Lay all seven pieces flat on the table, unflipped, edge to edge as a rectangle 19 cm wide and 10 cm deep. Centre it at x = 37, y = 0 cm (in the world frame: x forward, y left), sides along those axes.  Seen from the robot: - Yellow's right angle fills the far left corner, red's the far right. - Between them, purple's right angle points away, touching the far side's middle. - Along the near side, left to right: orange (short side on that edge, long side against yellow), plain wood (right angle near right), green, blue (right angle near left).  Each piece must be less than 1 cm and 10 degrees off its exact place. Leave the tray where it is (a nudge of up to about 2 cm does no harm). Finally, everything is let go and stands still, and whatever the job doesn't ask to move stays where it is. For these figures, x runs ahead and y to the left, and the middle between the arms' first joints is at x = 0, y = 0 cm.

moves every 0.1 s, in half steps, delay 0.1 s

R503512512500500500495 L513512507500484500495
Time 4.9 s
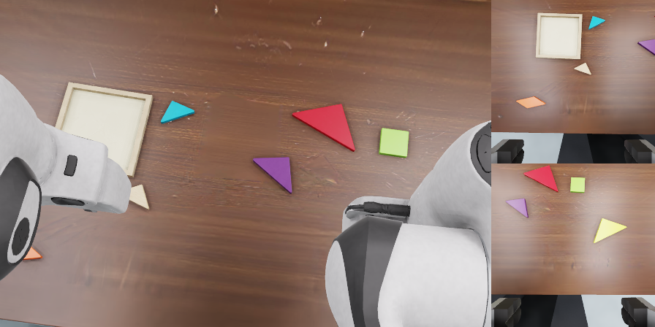C570 R553681289502600498599498488079e538593176 L442681304499600500599501486078e428593190

R506524524500500500495 L527524514500470500495
R510544541500502502494 L546544524500460500493
R513562555498502502495 L563562533498458498493
R515568557 L561570535496462496495
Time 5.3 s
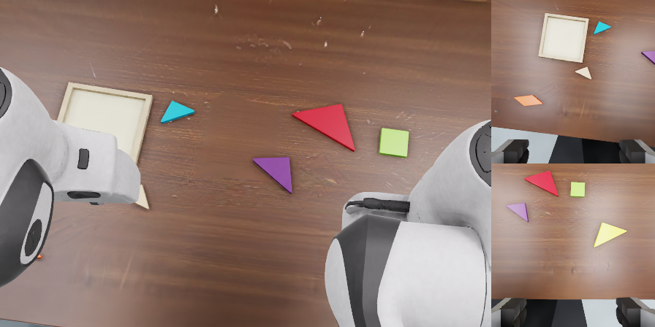C570 R553682292502600501599498488066e538592179 L446682305498600502600502499065e430593192

R517574563494502503505 L563578537496464496495
R518574567494502503500 L564578541496466496493
R520574573 L568576544496464496495
R517558557 L555558537496472496500
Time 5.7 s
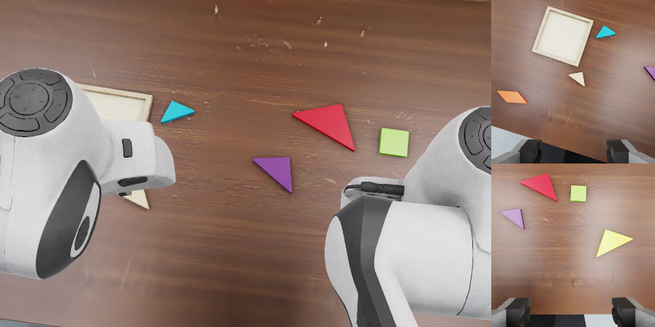C570 R554691299502600501599499488064e540588191 L455691309498600503599502517053e433589202

R519560559 L556558539494472495500
R519562561 L558560541496470494500
R520566567498502502500 L566568544496466494500
R519556553 L553558536496474496500
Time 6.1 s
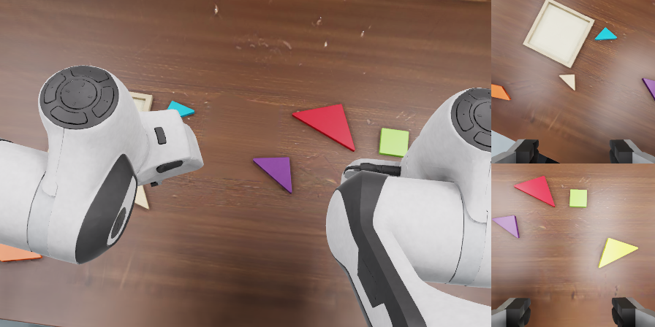C570 R556699307501600501599499487064e542587205 L463698314498600502595501530055e436587214

R519562555 L557562537496474496500
R519564559 L560564541496470496500
R520570567 L564570545496468496500
R517560555 L551560538496476498500
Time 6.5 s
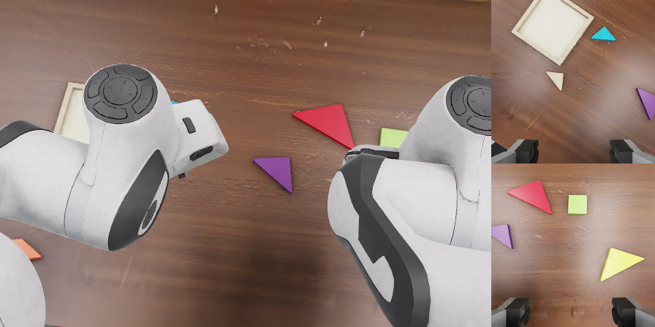C570 R557706314501600501599499486064e543587217 L472706318499600502590500543055e438587226

R517564557 L552564540496476498500
R519566561498502502500 L554568544498472500500
R520570567 L560572547498468500500
R517560555 L551562538498476500500
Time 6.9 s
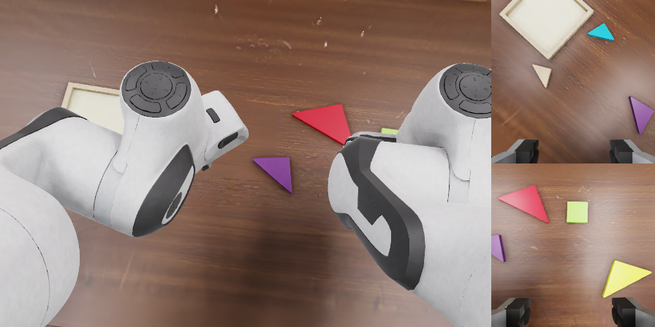C570 R559713321501600501599499486064e545590229 L479713322500600501583499556055e440589238

R517564557 L555566537498476500500
R517568559 L562568539498474500500
R520572565 L570572542498470500500
R517562553 L559562533498478498500
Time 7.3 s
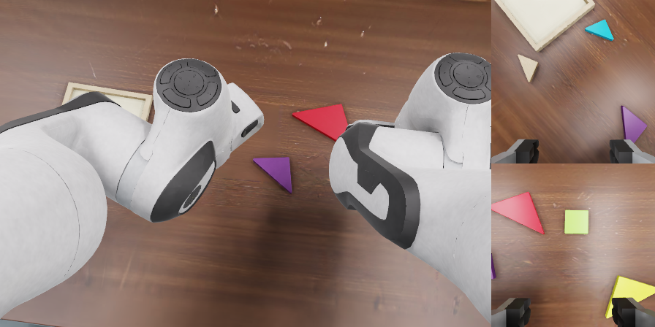C570 R561720328501600501599499486064e547594240 L487720327500600501575500567055e442593250

R517566557 L559566537498476498500
R517568561 L560570539498474500500
R518572567 L564574545500470502500
R517560555 L553564536500478502500
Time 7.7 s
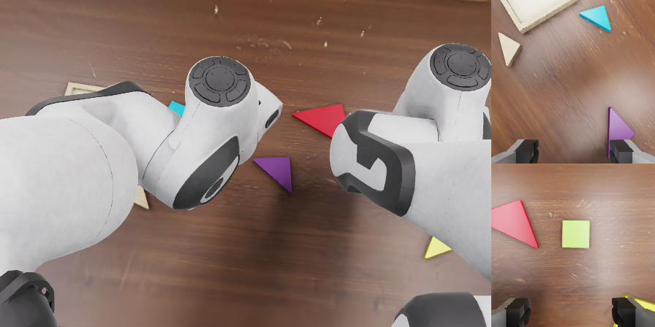C570 R562728335501600500599499486064e548599249 L495727331501600500565500576055e446598260

R517562555498502502500 L555566535500478502500
R514560551 L551562534500478502500
R514556549 L547558534500476502500
R512552545 L543554532500480502500
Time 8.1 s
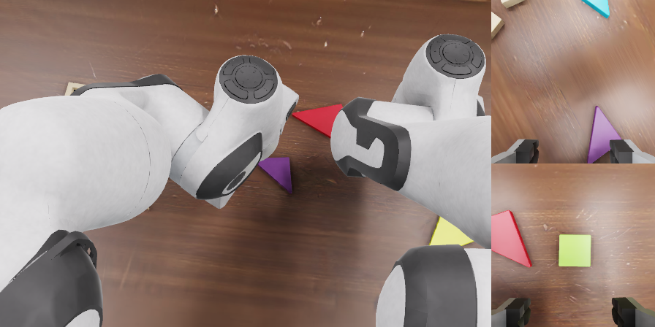C570 R564734342501600500599499485064e550604257 L503734335500600499555500583055e450604268

R511546539 L537548529502484502500
R511542533 L530542525502484502500
R510536527 L524538520502482502500
R508532523 L520532518502482502500
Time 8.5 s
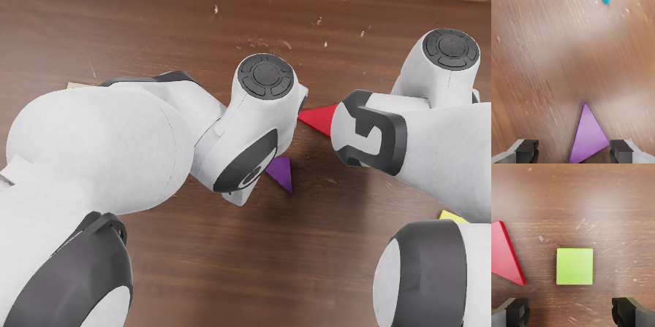C570 R565739347501600499599498485064e550609263 L508739338501600499547500588055e454608272

R508528521 L519530516502484502500
R508528521 L517530515502484502500
R508528521 L519530514502486502500
R508528517 L517528513500486502500
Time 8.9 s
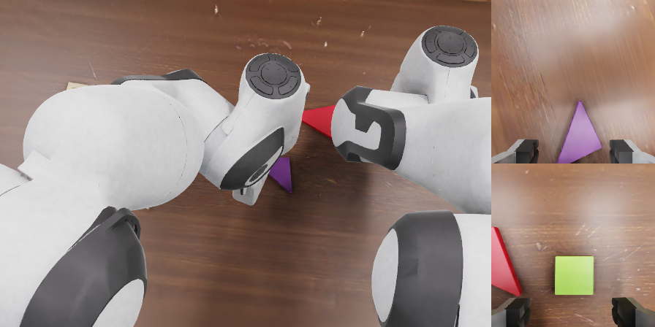C570 R565741349501600499599498485064e551611265 L510741339500600499540500592055e456610274

R507524513 L513524511500490500500
R505522510 L511522509
R505518508 L507518507
R505516508 L504516506
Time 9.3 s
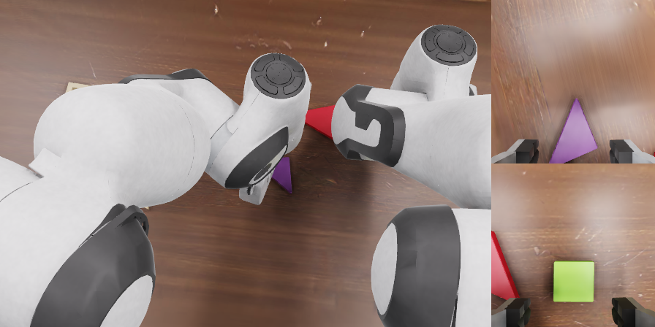C570 R566742350502600499599498485064e551612266 L511742340500600500536500593055e457612275

R505514508 L504516504
R505514508 L504516504
R504516506 L504516504
R504516506 L504516504
R504516506 L504516504
R504516506 L506514503
R504516506 L506512501
R504516506 L506506501
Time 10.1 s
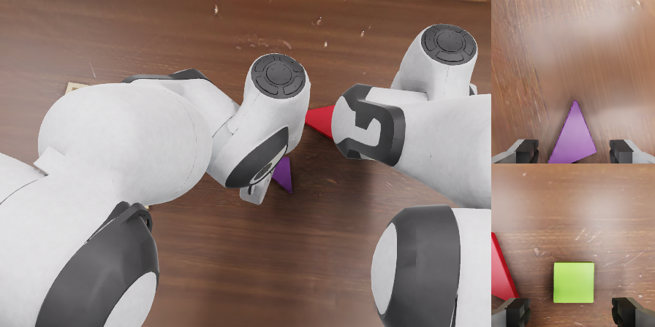C570 R566742350501600500599499485064e551612266 L511744340500600499535500594055e458613276

R504514506 L504502502
R502512504
R500506504
hold
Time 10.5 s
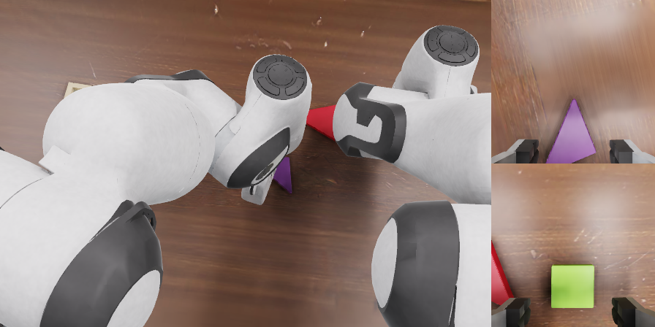C570 R566744351500600499599499485064e551614267 L512745341500600499535500594055e458613276

hold
R498496500
R498496498
R498496498
R498496498
R498496498
R498496498
R498496498
R498496496
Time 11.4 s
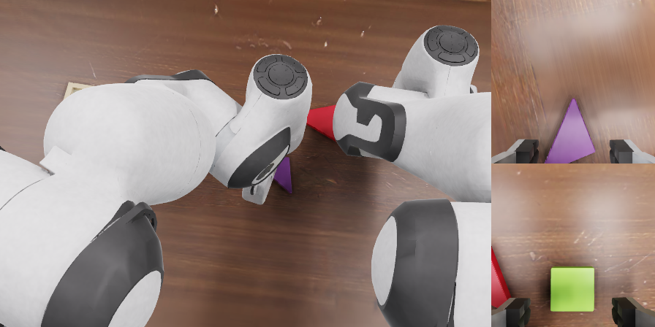C570 R567745351500600500599500485064e552614268 L512745341500600500535500594055e459613276

R500512496500502500500 L500514500
R502526496 L502528500500502500500
R502526496 L502528500
R502534496 L502534502
R502536498 L502532504
R502534498 L500530504
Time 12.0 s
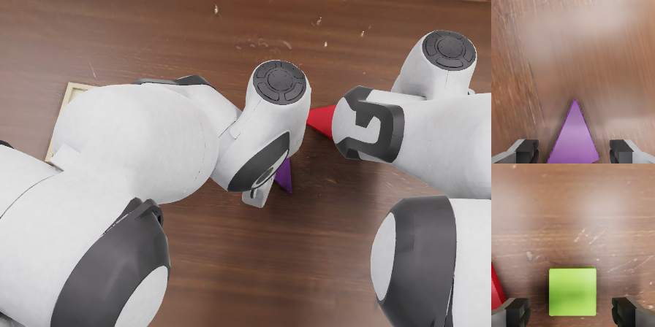C570 R566748351500600500599500484064e552616269 L512748340500600499535500594055e460615277

R502528500 L500526504
R502526502 L500522504
R502524504 L502520504
R503522506 L502520504
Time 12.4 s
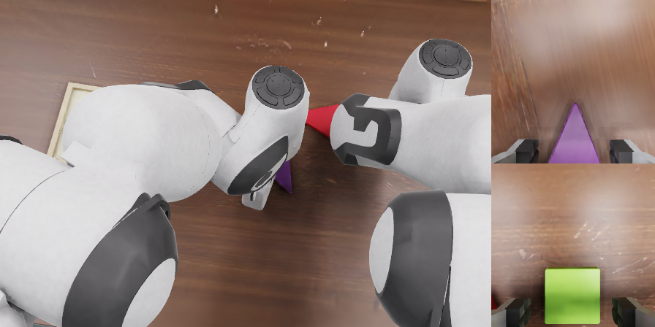C570 R566751350500600499599500484064e552618271 L512752340501600499535501594055e461617279

R503522506 L502518504
R503520506 L500516504
R502516504 L500512504
R502512504 L500508504
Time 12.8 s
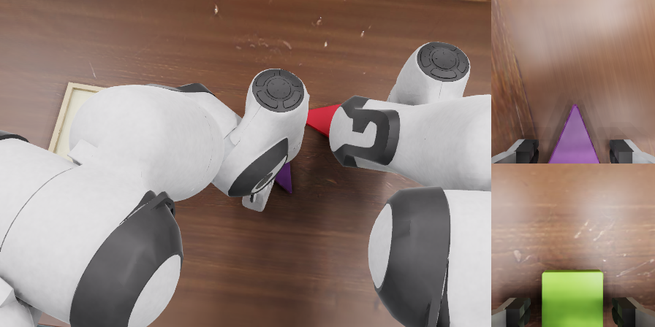C570 R566754350500600499599500484064e552619272 L512754340501600499535501594055e461619280

R502508504 L500504504
R502506504
R502506504
R502506504
R502504502
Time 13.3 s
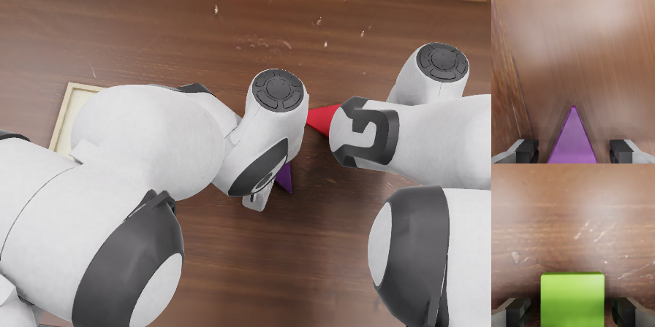C570 R566754350500600500599500484064e552620272 L512755341501600499535501594055e462619280

hold
hold
hold
hold
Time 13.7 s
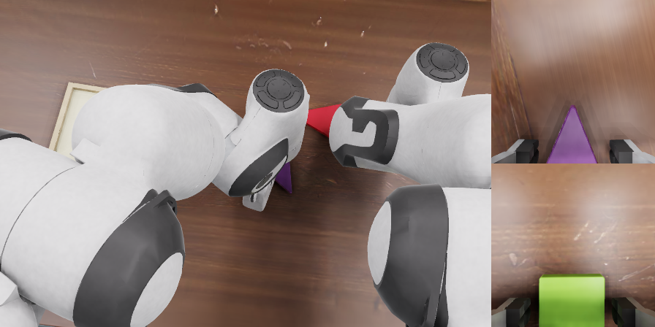C570 R567755351500600499599500484064e552620272 L512755341501600499535501594055e462620280

L500500500502502502495
L500500500500500502495
L500500500500500500493
L500500500500498500493
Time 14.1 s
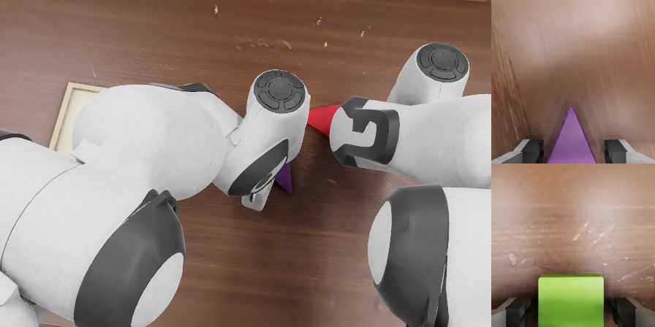C570 R567755351500600499599500484064e552620272 L512755341500600500536500593047e462620280

L500500500500498500495
L500500498500498500493
L500500498500498500493
L500500498500498500493
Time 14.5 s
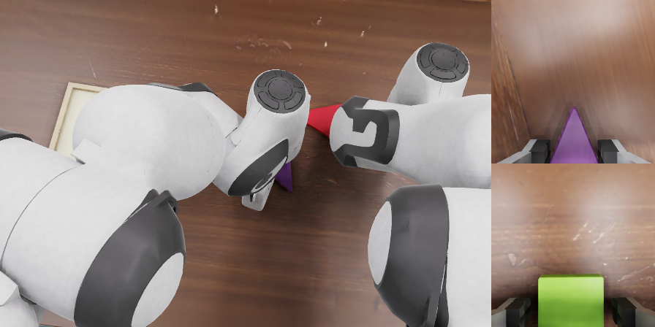C570 R567755351500600499599500484064e552620272 L512755341500600500536500593036e462620280

L500500498500498500495
L500500498500498500495
L500468498500498500506
L500438498
L493426485500490500500
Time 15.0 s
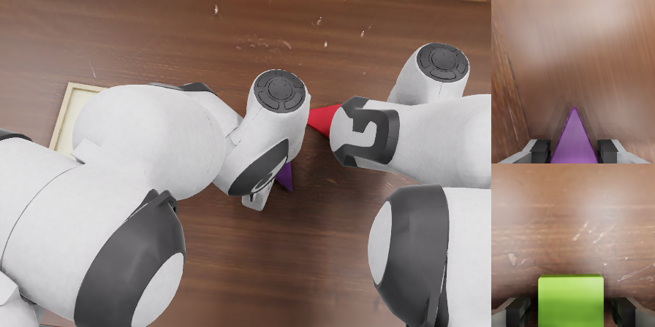C570 R567755351500600500599500484064e552620272 L512755341500600500536500593036e462619280

L483420465498480500500
L466430433496466500500
L454444404494458501500
L456458409494464501500
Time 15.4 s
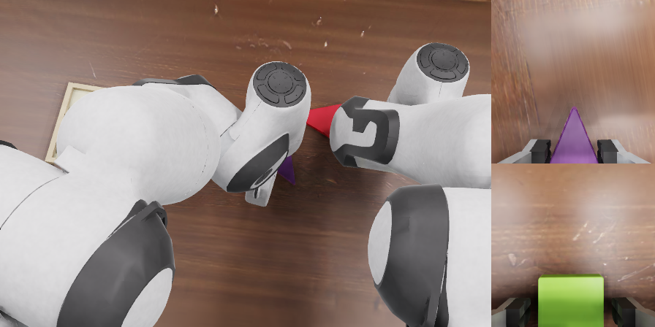C570 R567755351500600500599500484064e552620272 L511747340500600502527498596036e460614276

L452466406496464500500
L450472404498462498500
L452476410498464498500
L447480402498460498500
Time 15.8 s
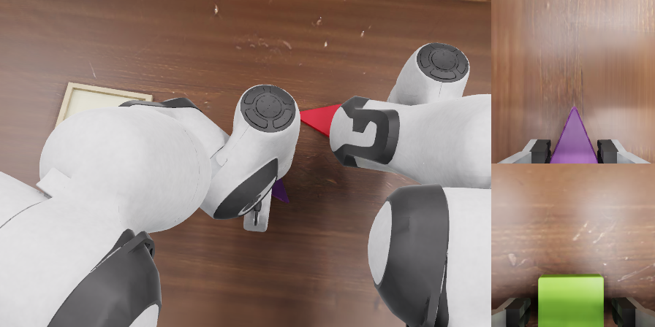C570 R567755351500600500599500484064e552620272 L506745329499600501510500600036e459608270

L445482400500456498500
L452484412500462498500
L457494419500460498500
L462502429498456498500
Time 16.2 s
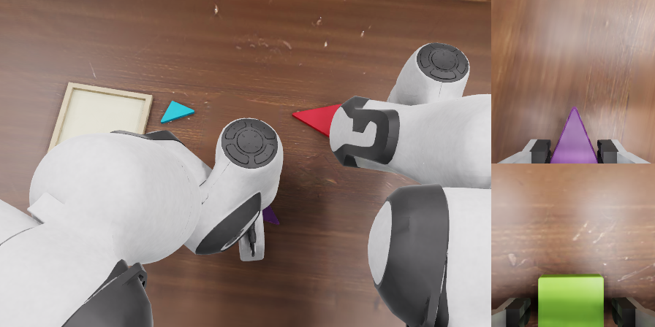C570 R567755351500600500599500484064e552620272 L500745318499600501491499600036e459604265

L469502446498464498500
L477512462498476498500
L484516475500486498500
L488520481500492498500
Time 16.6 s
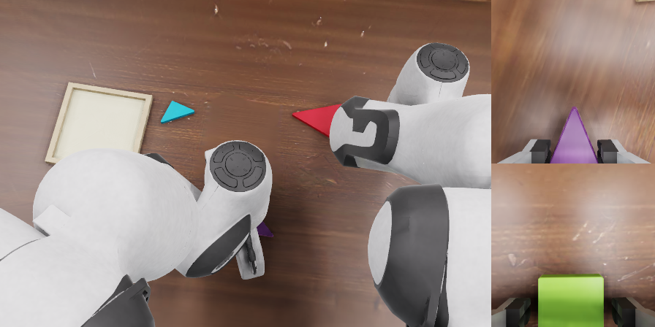C570 R567755351500600500599500484064e552620272 L497747313499600500477499597036e459603263

L490520483498494498500
L493524485498494498500
L495524486498494498500
L495524488498494498500
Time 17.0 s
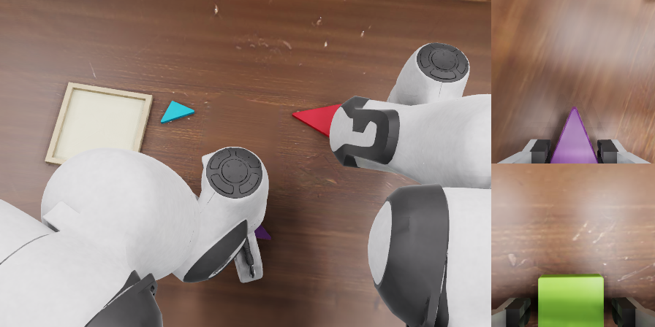C570 R567755351500600500599500484064e552620272 L496750312499600501476499597036e460604264

L495522488498494498500
L497520490498494500500
L497520492
L499514494
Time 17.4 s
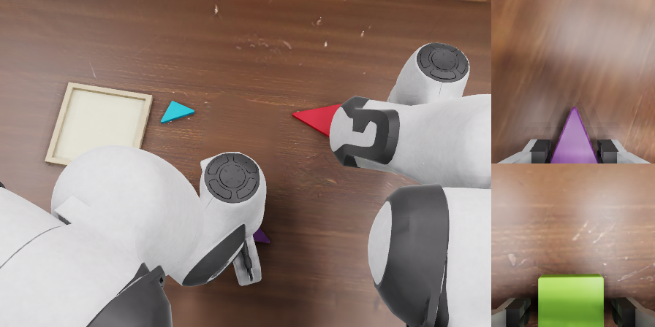C570 R567755351500600500599500484064e552620272 L496753311500600501476499597036e462606266

L502510496
L502506496
L500504496
L500504496
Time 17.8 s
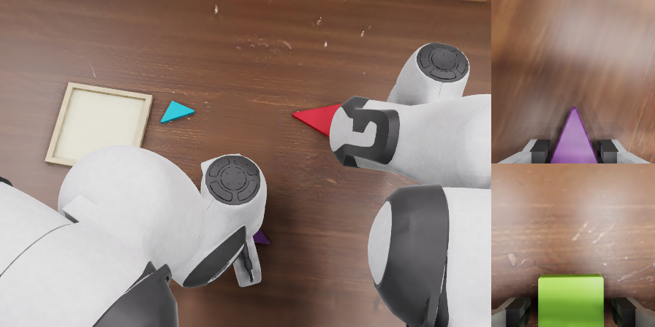C570 R567755351500600500599500484064e552620272 L496754311499600501476499597036e463607266

L500504496
L500504496
L500504496
L500504496
L500504496
L500502496
hold
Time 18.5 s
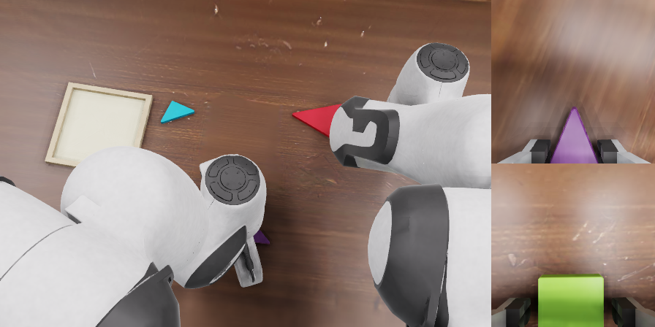C570 R567755351500600500599500484064e552620272 L496754311499600500473499596036e463607266

hold
hold
hold
R498500500500500500495 L498498500500502498517
R500500500500500500495 L498498500500502500517
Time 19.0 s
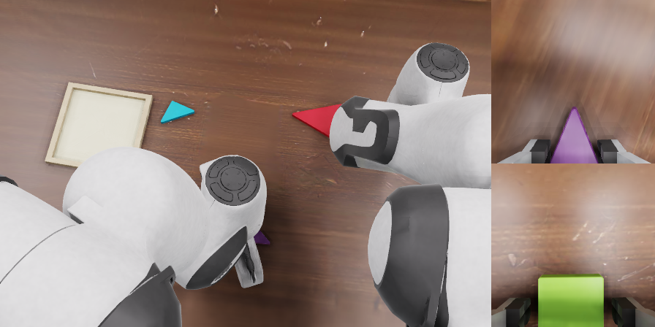C570 R567755351500600500599500484063e552620272 L496755311500600500473500596039e463607266

R500500500500500500493 L498500500500502500511
R500500500500500500493
R500500500500500500493
R500500500500500500493
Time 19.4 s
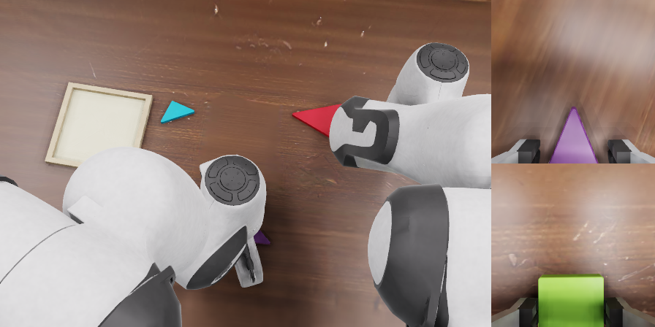C570 R567755351500600500599500484048e552620272 L496755311500600500473500596052e463607266

R500500500500500500495
R500500500500500500495
R500470500500500500506 L498490498
R500440500 L500480498
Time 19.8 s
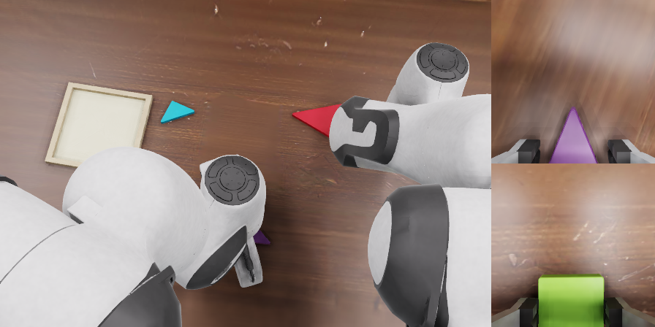C570 R567755351500600500599500484047e552620272 L496755311500600500473500596052e463607266

R500440500 L500480498
R489438487 L500460498
R475444470 L500440498
R455454448 L490432499498510500500
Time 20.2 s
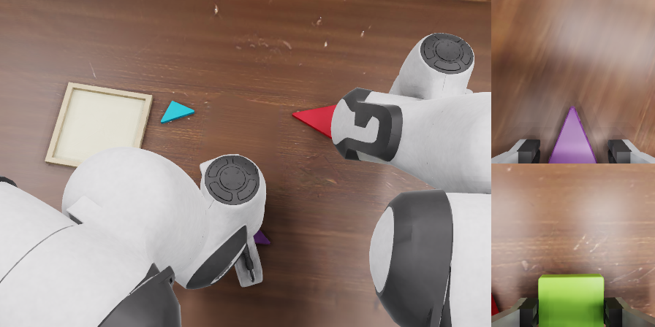C570 R567749353500600502599500484047e552617270 L496754311500600501474499596052e463607266

R438460431 L478430500498518500500
R427464420 L460438499498528500495
R423466416498498500500 L446448501496534500495
R438470431 L448462496496530500495
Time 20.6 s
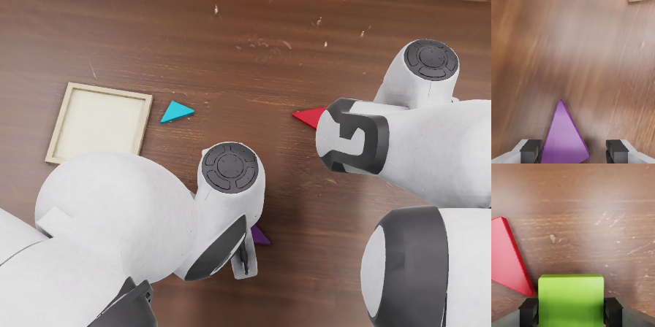C570 R558746346500600500599500483047e549612266 L495747314500600501484499599047e459603262

R442472431 L442466499496532502500
R442474431 L440468501498536502500
R453476440 L448472498498532502500
R444478437 L444470501498534502500
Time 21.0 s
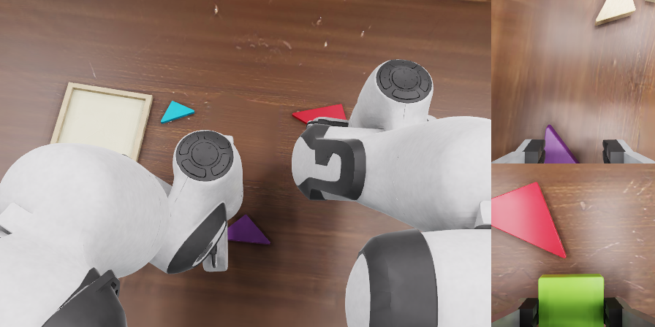C570 R548744337499600500599501484047e545607261 L488745316501600501500499600044e454601262

R440478433500498498500 L440470501498538502500
R449478440 L446472499498534502500
R444478437 L440474501498536504500
R442478433 L438474501498538504500
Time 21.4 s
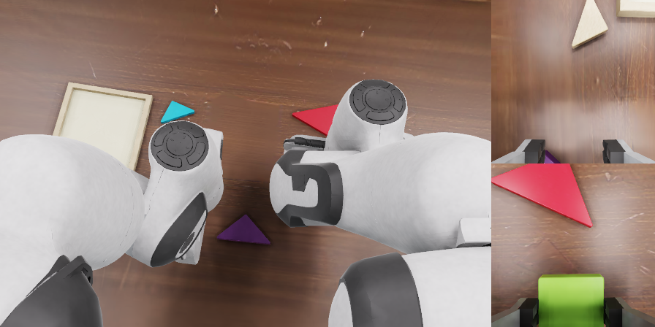C570 R539743330499600499599501484047e541604258 L481744318501600500517499598044e450600263

R451480442 L446476499498534504500
R447480438502496498500 L444476501500536504500
R442482435 L440478503500540504500
R453482444 L448478500500534502500
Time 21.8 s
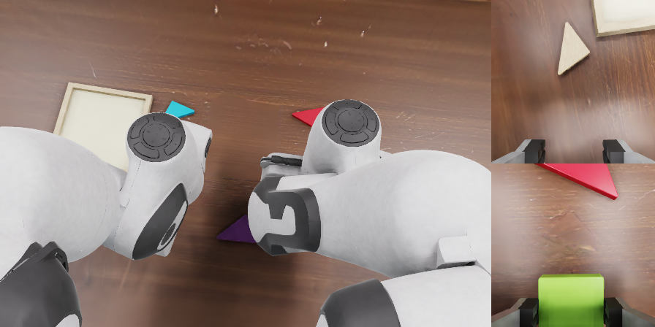C570 R530743323499600499599501484047e538602254 L474743321501600500534499594044e446599263

R447484438 L444482501498536502500
R442484437 L440484503498538502500
R453484444 L448484498498534504500
R447486440 L444488501500536504500
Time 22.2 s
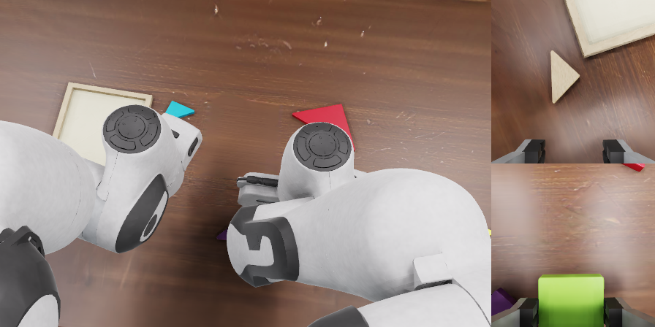C570 R522743315499600499599501485047e535600251 L467743324502600500550499586044e442599264

R444488437 L444492501500538504500
R453488446 L454492498498534504500
R449492442502496498500 L460500497498536502500
R451492444 L468508497498536502500
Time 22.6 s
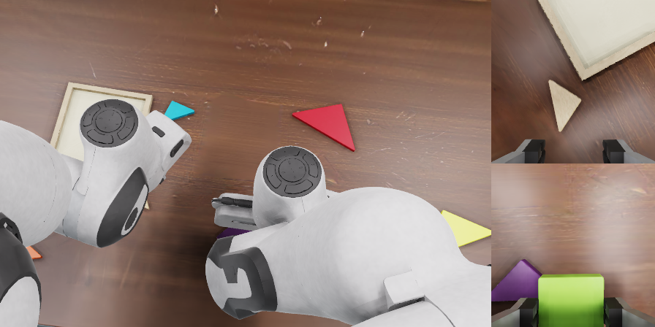C570 R513744308499600499599500485047e531599249 L460743326501600501565499576044e439599265

R458492451 L474512496498534502500
R464498457 L481510494498522502500
R473502464 L490506495500514502500
R481504469 L496502496500508502500
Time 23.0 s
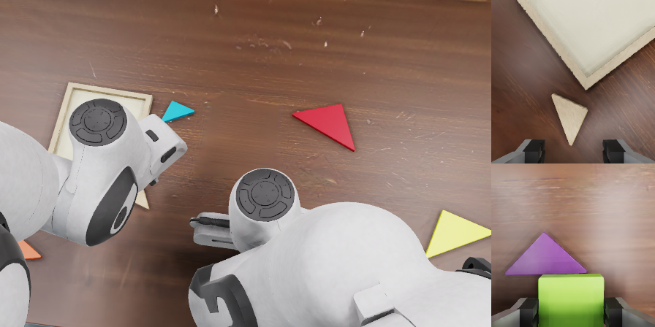C570 R505745301500600499599500486047e528599248 L456744326500600500574500567044e437600266

R490510479
R499516488 L496500498
R503520494 L496500498
R506526497 L496500498
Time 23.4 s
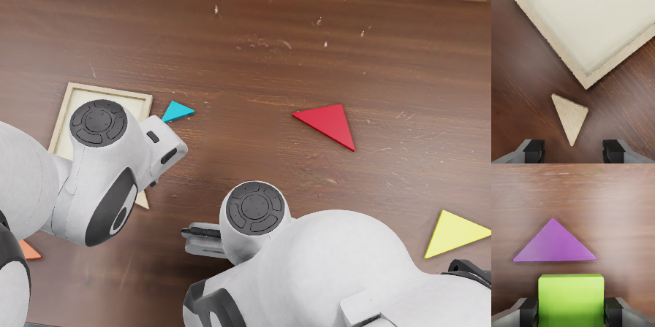C570 R503746298499600500599501486047e526599247 L456744325500600500575500566044e437600266

R506530497 L496500498
R504532500 L496500498
R504530500 L496500498
R502524502
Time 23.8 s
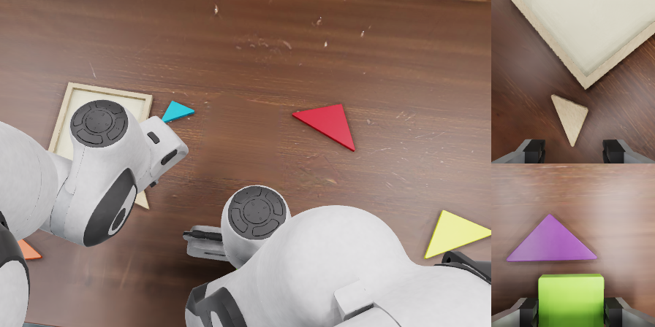C570 R503748298499600500599501486047e526600249 L456744325500600500577500564044e437600266

R502518504
R501512506
R501510506
R501508506
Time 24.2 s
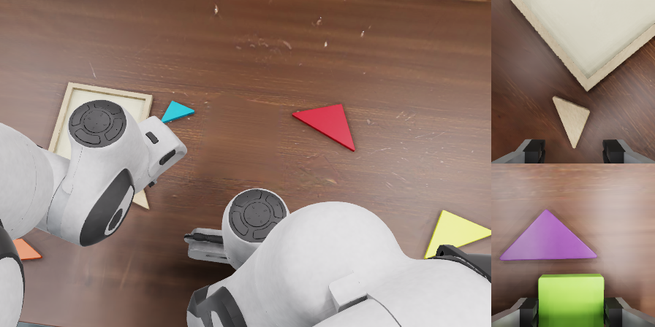C570 R504750297500600500599500486047e525601250 L456744325500600500577500564044e436600266

R501508506
R501508506
R501508506
R501508506
R500508504
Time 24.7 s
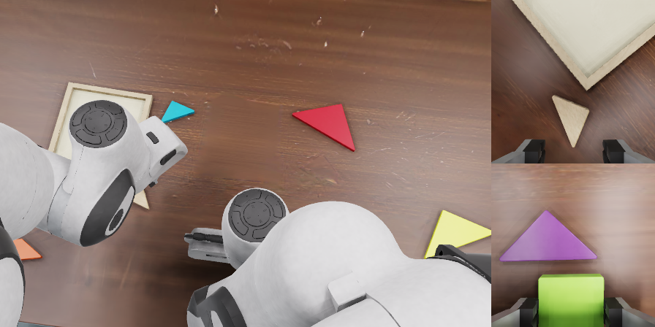C570 R504750297500600500599500486047e525601250 L456744325500600500576500565044e436600266

R500508504
R498506502
R498504502
hold
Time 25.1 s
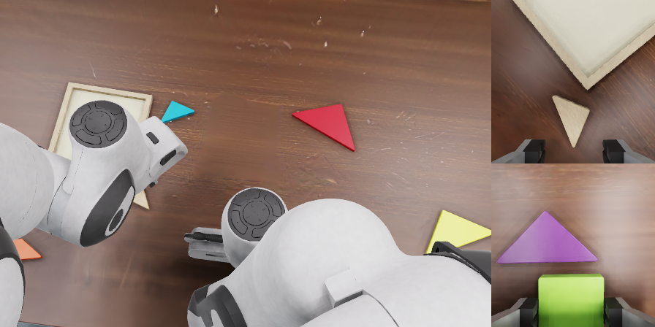C570 R504750298500600500599500486047e524602251 L456744325500600500576500565044e436600267

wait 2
R500512500 L500514500
R498524500 L500528500
R498522500 L500528500
R498520500 L502536504
R498514502 L503536506
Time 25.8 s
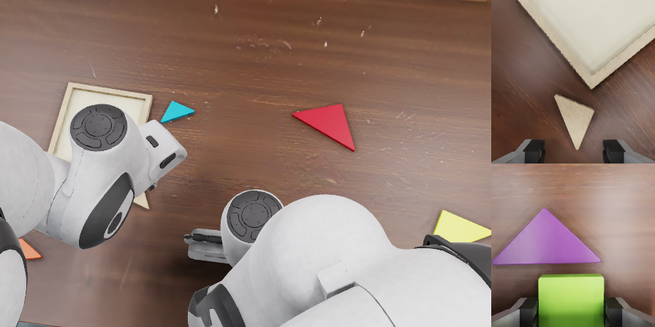C570 R503753298500600500599500486047e523603253 L455747324499600499576501565044e436601268

R498506502 L505536510
L505526512
R500500502 L505524516
L506522518
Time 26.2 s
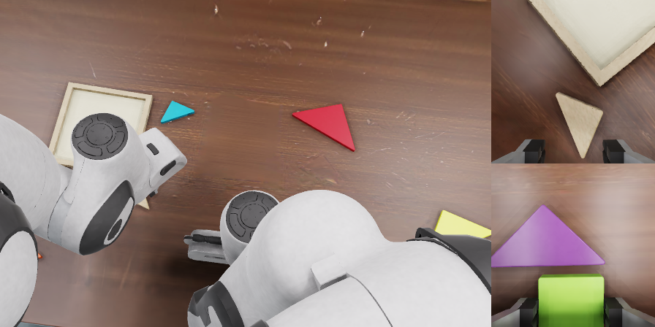C570 R503754298500600500599500487047e523604254 L455751323500600499576501565044e437603271

L506522518
R502500504 L506520518
R505498508 L506520518
R505500508 L506516518
